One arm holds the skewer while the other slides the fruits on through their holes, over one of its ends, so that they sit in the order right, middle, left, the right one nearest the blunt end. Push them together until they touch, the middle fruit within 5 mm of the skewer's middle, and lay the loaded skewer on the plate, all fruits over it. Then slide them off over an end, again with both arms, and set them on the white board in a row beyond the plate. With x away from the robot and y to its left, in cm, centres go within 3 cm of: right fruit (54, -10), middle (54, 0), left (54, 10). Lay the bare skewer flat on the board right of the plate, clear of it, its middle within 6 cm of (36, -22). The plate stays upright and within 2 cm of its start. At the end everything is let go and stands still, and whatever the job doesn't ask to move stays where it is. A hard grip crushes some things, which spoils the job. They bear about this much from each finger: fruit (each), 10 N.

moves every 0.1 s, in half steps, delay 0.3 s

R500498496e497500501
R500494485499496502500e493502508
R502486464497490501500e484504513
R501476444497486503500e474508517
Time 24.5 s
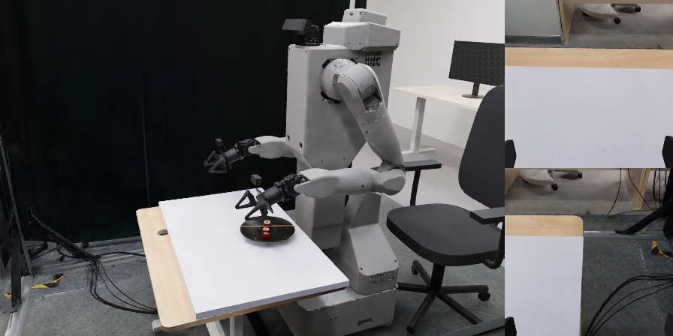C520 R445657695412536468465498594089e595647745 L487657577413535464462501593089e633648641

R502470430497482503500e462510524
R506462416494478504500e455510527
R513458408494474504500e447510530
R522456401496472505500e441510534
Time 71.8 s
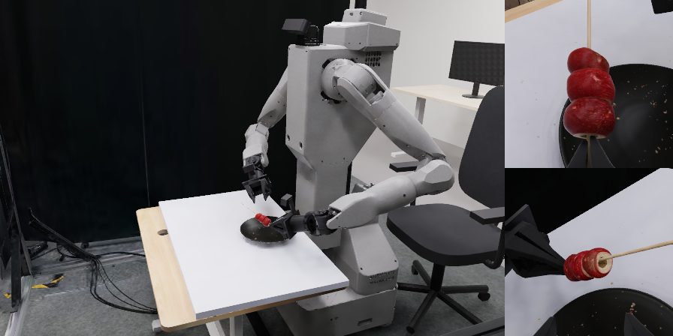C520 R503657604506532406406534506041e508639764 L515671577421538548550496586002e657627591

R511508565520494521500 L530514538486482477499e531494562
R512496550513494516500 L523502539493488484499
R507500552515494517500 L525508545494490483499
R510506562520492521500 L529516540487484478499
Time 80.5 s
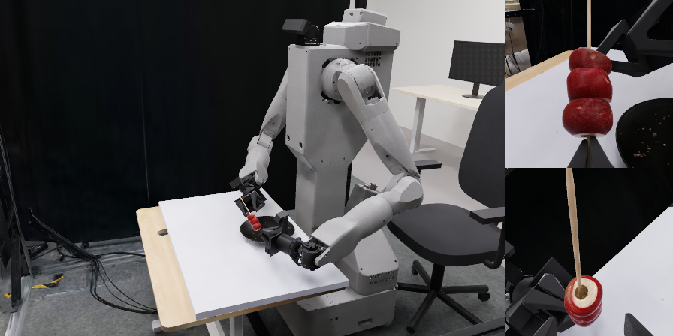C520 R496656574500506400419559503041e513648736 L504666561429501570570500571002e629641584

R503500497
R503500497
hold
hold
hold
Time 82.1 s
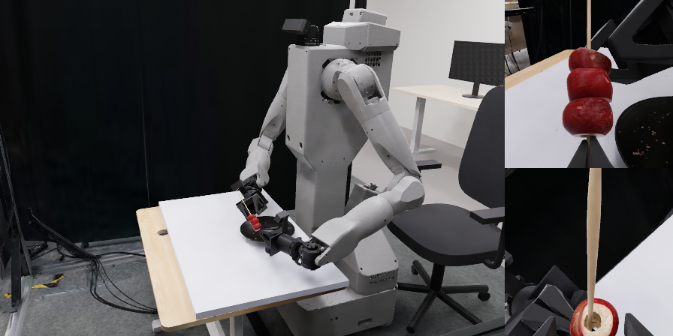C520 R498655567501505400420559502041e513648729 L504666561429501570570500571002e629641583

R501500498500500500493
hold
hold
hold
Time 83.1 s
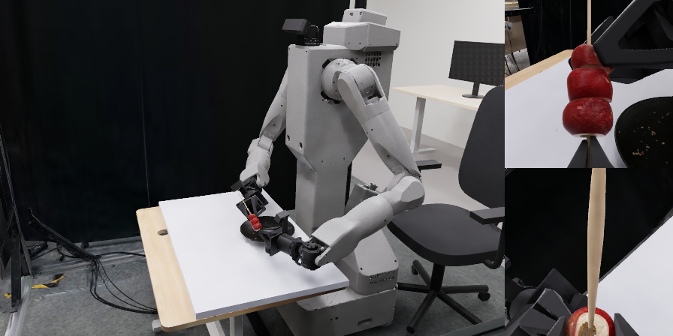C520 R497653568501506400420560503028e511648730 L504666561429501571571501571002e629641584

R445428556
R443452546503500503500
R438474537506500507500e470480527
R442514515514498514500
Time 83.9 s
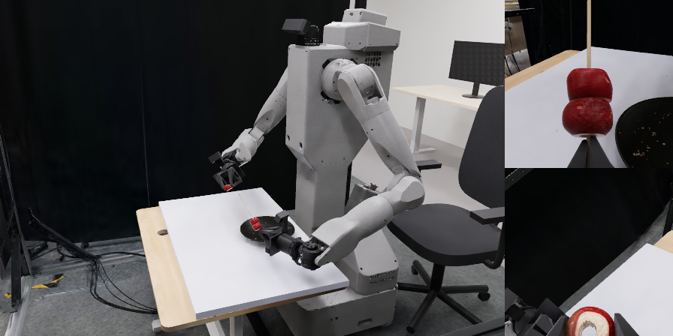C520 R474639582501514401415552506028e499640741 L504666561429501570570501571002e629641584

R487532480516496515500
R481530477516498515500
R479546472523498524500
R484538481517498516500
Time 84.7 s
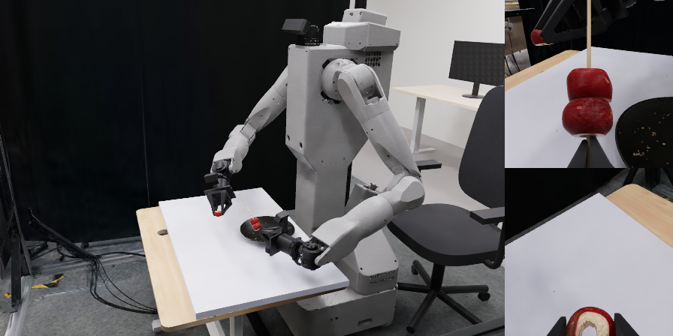C520 R468657574499540408404527513028e489634730 L504666561429501570570501571002e629641584

R483542472522496522500
R482540480517498516500e494494461
R488530476511498511500e502500462
R490542477511498511500
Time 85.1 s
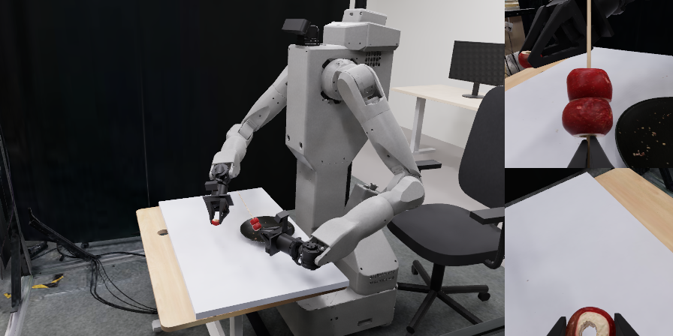C520 R464669571494554416401510514028e486632724 L504666561429501570570501571002e629641584

R492558482513500512500
R499546487507500505500
R497532490
R499528493
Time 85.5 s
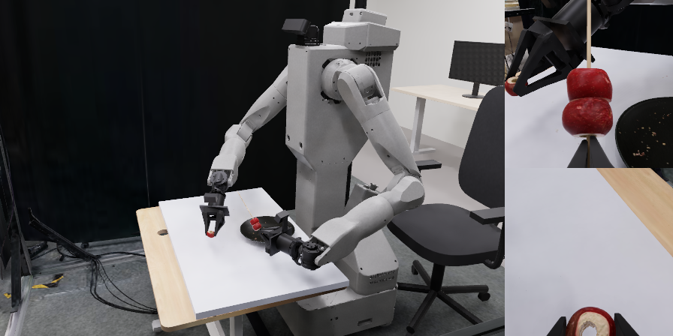C520 R462677566489560421401500513028e486631717 L504666561429501570570501571002e629641584

R497524497
R500518496
R503518497
R505516498
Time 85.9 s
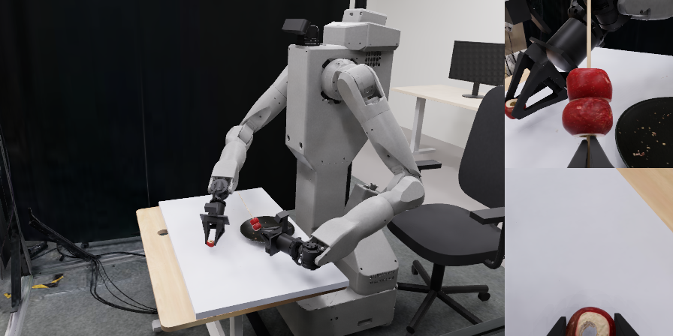C520 R461682565488560421401499514028e487631713 L504666561429501570570501571002e629641584

R503516499
R502516501
R502514501
R502508501
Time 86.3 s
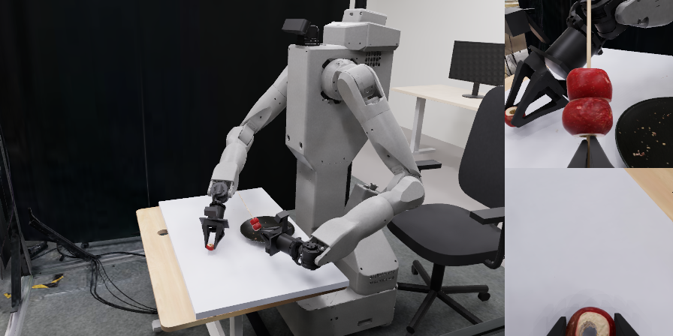C520 R461685564489560421401499514028e487632712 L504666561429501570570501571002e629641584

R502504501
hold
hold
R503500499500500500513
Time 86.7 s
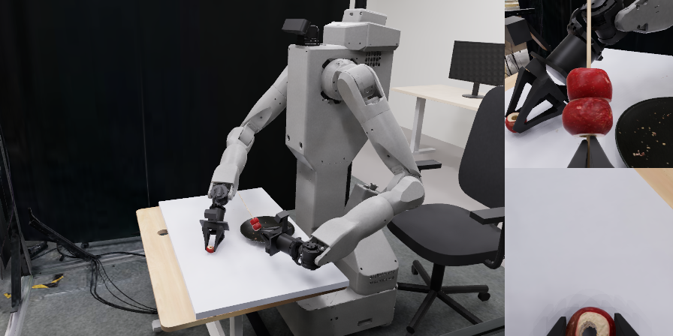C520 R461687565489561421401499514028e488632712 L504666561429501570570501571002e629641584

R502500501500500500513
R500500500500500500508
hold
hold
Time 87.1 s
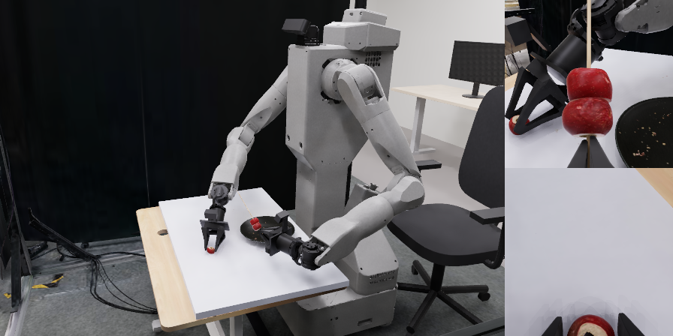C520 R461687565489561421401499513039e488632712 L504666561429501570570501571002e629641584

hold
R500484500
R500470500
R503458503
R497454507
R506448522491502494500
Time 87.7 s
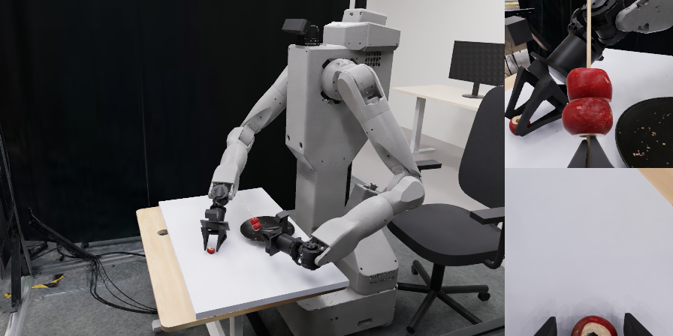C520 R463686564490561421401500512040e488632713 L504666561429501570570501571002e629641584

R522440530486502488500
R542456534480504481500
R558482534477504476500
R571494533476502473500
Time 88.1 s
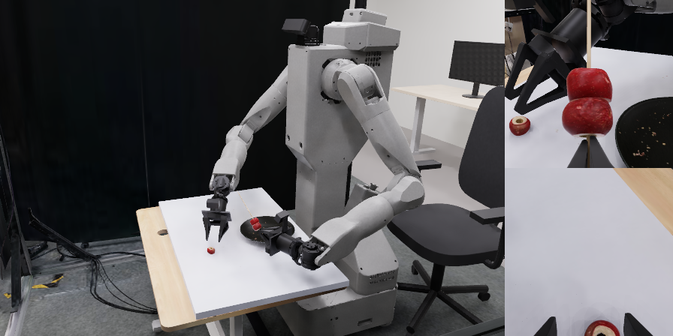C520 R464673566491556418401504513040e488633718 L504666561429501570570501571002e629641584

R569492532476504473500
R564482528474504472500
R560478526474504472500
R562480527476504475500
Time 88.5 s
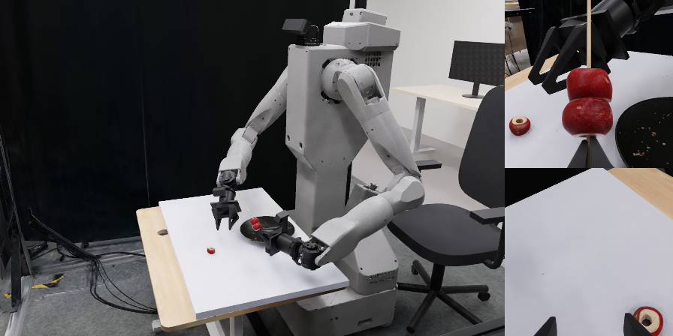C520 R476669572497542409404523513040e495638728 L504666561429501570570501571002e629641584

R562480527474504474500
R566482529474502472500e569532538
R560484526478502474500e569528532
R541492516485502483500
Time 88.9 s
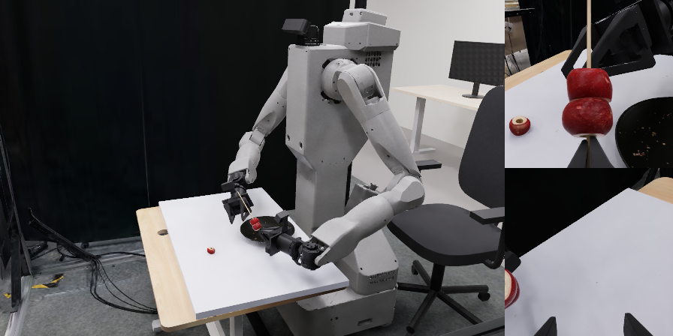C520 R488662576500523403410542510040e505644736 L504666561429501570570501571002e629641584

R535494499488502487500
R526488484487502488500
R523486481487502488500
R517492479494500493500
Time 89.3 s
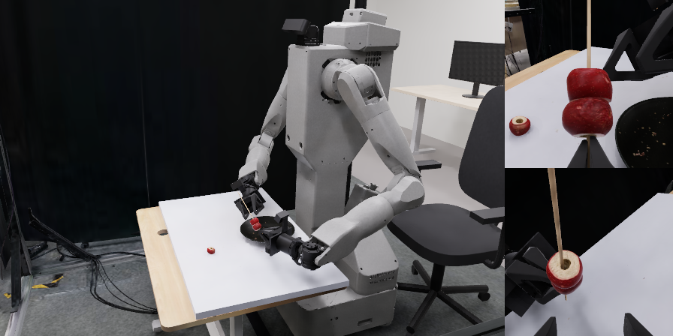C520 R497661580502512401416555505040e515648740 L504666561429501570570501571002e629641584

R508500480
R499504482
R499500482
R499498482
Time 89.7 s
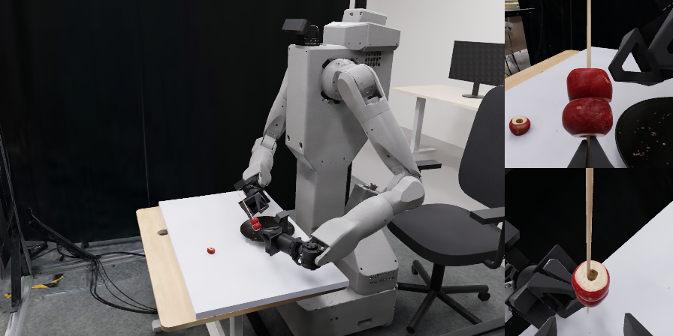C520 R500658576501506400419559502040e518650737 L504666561429501570570501571002e629641584

R499496482
R499500482
R500500489
R500498496
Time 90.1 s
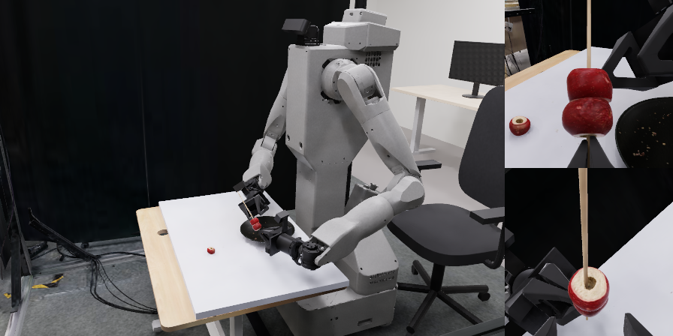C520 R500659573501505400419559502040e518650734 L504666561429501570570501571002e629641584

hold
hold
hold
R498498484
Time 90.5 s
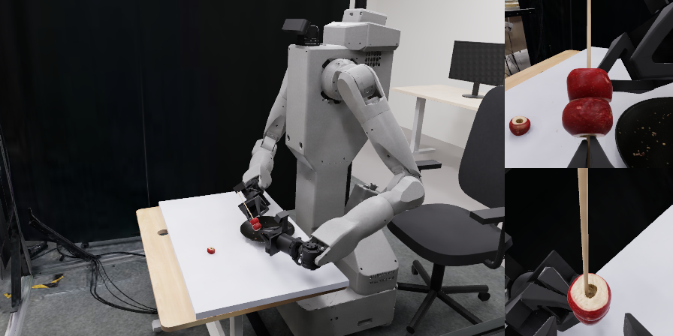C520 R500659571501505400419559502040e518650732 L504666561429501570570501571002e629641584

R496496468
R498494462
R501494466
R502498479498500499496
R500502489
R500502496500500500490
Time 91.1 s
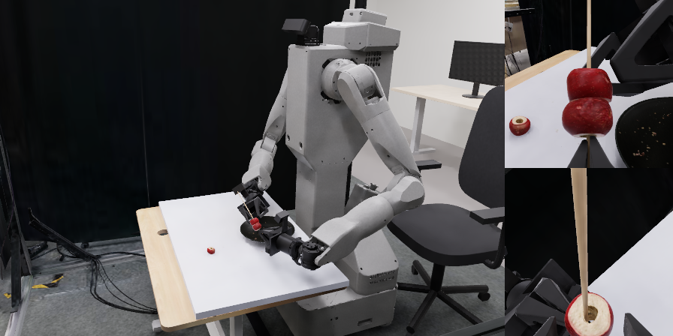C520 R499658565501505400419559502040e518650728 L504666561429501570570501571002e629641584

R501502498500500500493
hold
hold
hold
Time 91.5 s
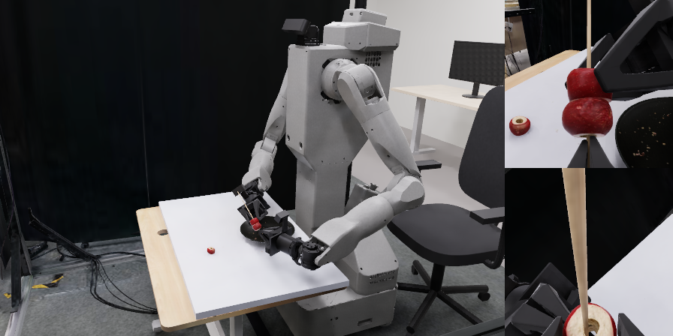C520 R499658564501505400420559502031e518650726 L504666561429501570570501571002e629641584

hold
R486480514
R472458527
R457438543
R440428552
R442428554
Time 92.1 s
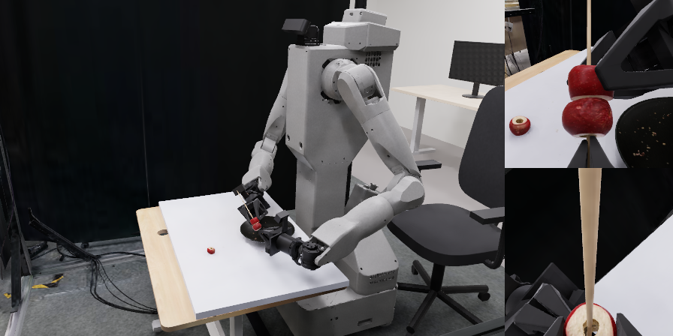C520 R499655566502505400420560501031e516650728 L504665561429500571571501571002e629641584

R446428554
R451434552
R452436550
R448478544508500507500
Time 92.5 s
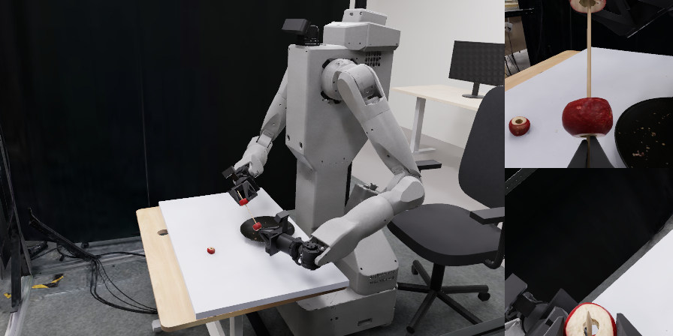C520 R488641575502505400420560501031e510647736 L504665561429500570570501571002e629641584

R442516537514498512500e471480529
R455526525513500510500e482486519
R459538516514500512500
R464554514520496519500
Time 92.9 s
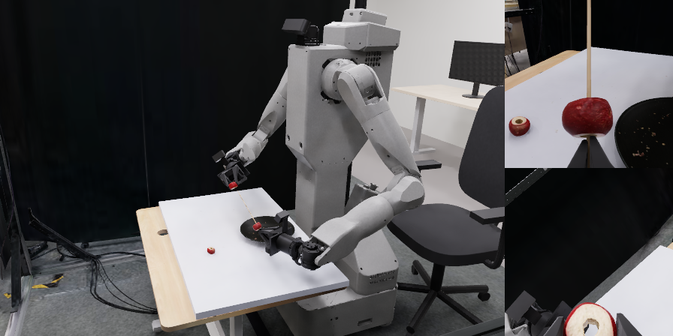C520 R478634583502509400417556503031e504643742 L504665561429500570570501571002e629641584

R468548511517498516500
R459540511519500518500
R459550511523498524500
R457560511528496526500
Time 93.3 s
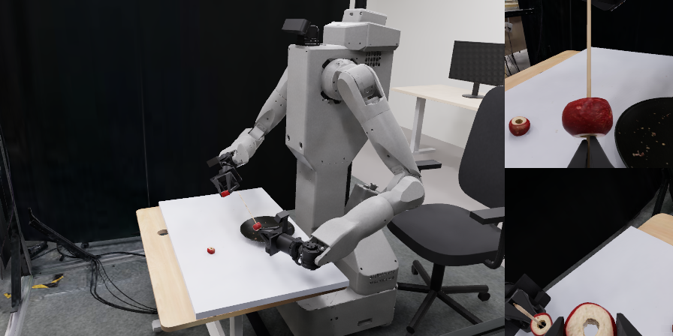C520 R472644586502521402412547508031e499640744 L504665561429500570570501571002e629641584

R454560512528496526500
R453556509528498526500
R453556509526498526500
R456558508526498526500
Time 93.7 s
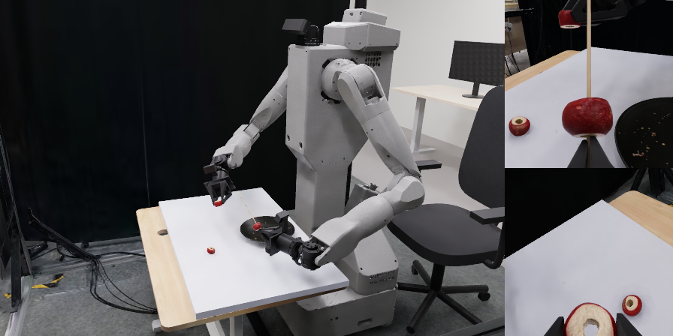C520 R465656587500537407405529512031e493636743 L504665561429500570570501571002e629641584

R458562509526496526500
R473534504516498515500
R480532496509500510500
R483542493509500510500
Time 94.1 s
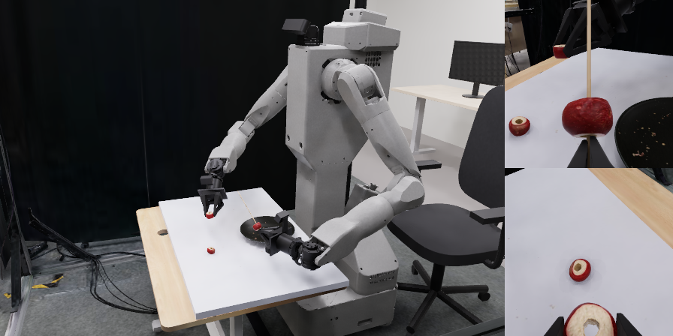C520 R457669590493554416401508513031e487632741 L504665561429500570570501571002e629641584

R484552496511498509500
R489540496505500504500
R491528494e510510487
R499522493
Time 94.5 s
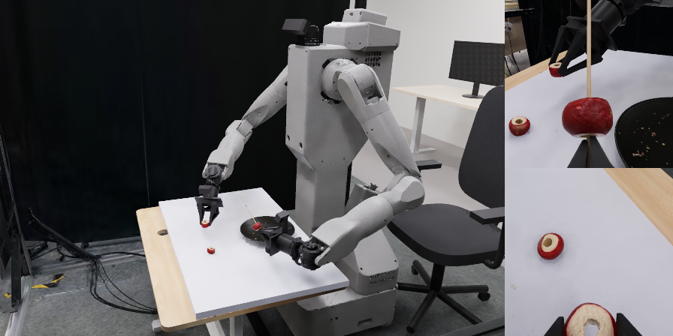C520 R454678590490560421401500513031e485631738 L504665561429500570570501571002e629641584

R502520494
R505520498
R503518499
R500516500
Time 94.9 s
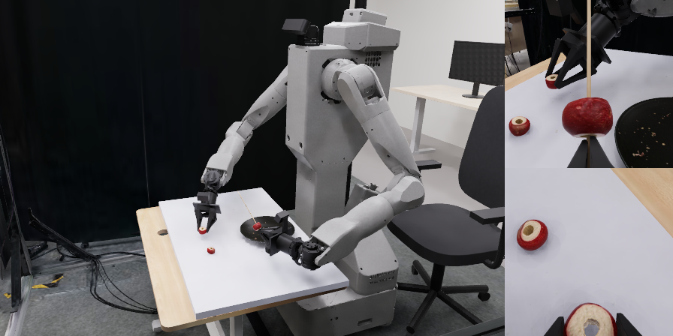C520 R452682588489560421401499514031e486632735 L504665561429500570570501571002e629641584

R503516499
R504516500
R504514500
R502508501
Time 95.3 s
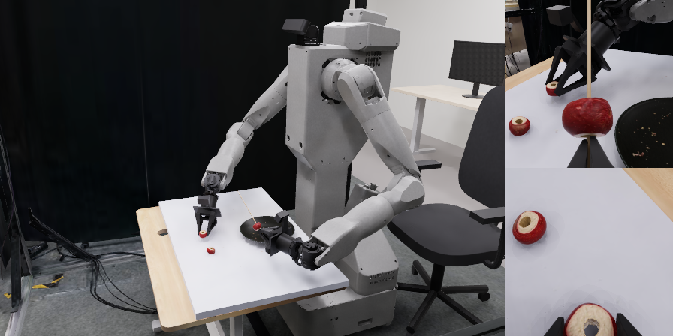C520 R452685588488560421401499514031e487632734 L504665561429500570570501571002e629641584

hold
hold
hold
R502500501500500500511
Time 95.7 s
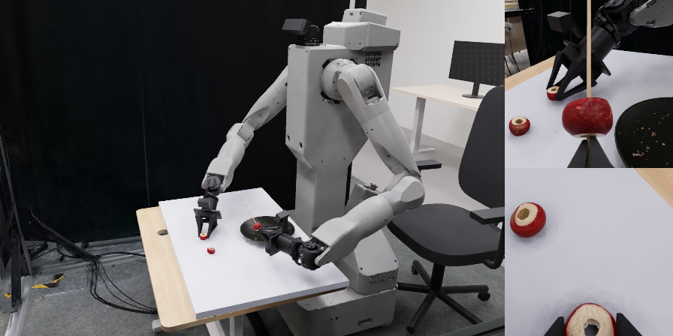C520 R452687588489560421401499513031e487633734 L504665561429500570570501571002e629641584

R502500501500500500511
R500500500500500500507
hold
hold
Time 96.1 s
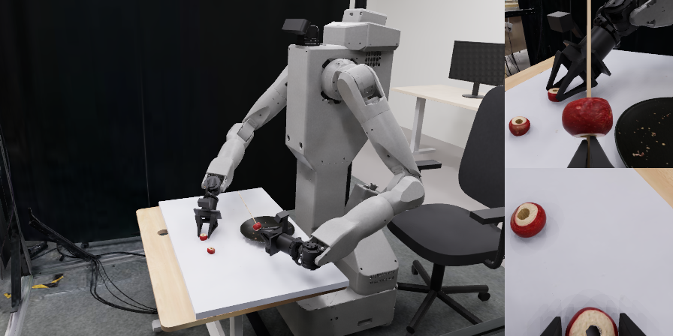C520 R452687588489560421401499513040e487633734 L504665561429500570570501571002e629641584

hold
R502484501
R500470500
R501458503
R498454510
R514446512492502493500
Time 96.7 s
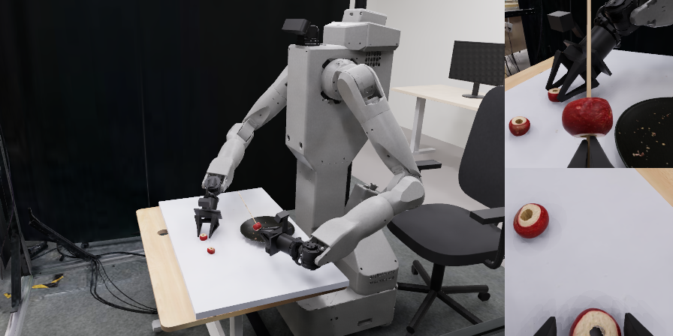C520 R454685588490560421401500512040e487633735 L504665561429500570570501571002e629641584

R537442509486504486500
R558460500480504481500
R579486491477502476500
R562506495486500481500
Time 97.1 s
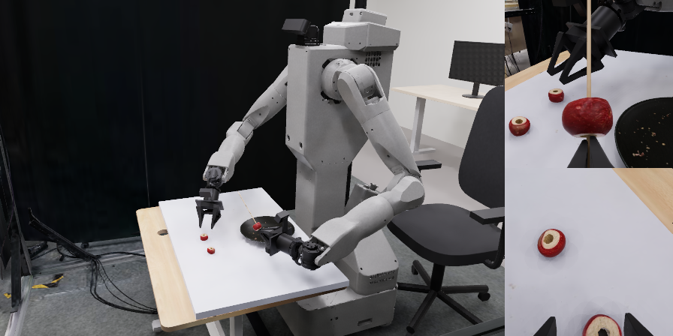C520 R455673589490556417401504514040e488633738 L504665561429500570570501571002e629641584

R559498493485502483500
R562480484478504480500
R549478485481502484500
R559490487483502483500
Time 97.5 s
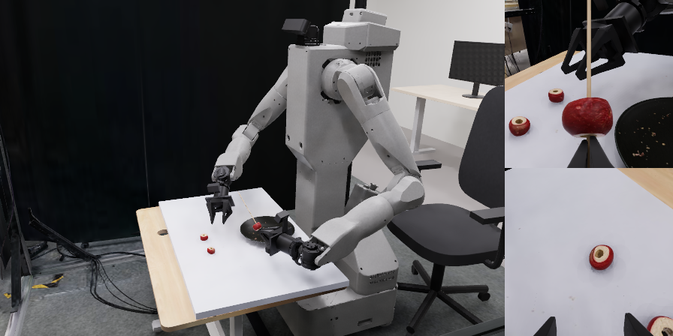C520 R469673588497547412403519514040e495638741 L504665561429500570570501571002e629641584

R566488486480502479500
R556492488483502483500
R559488487483502483500
R564482485478502478500
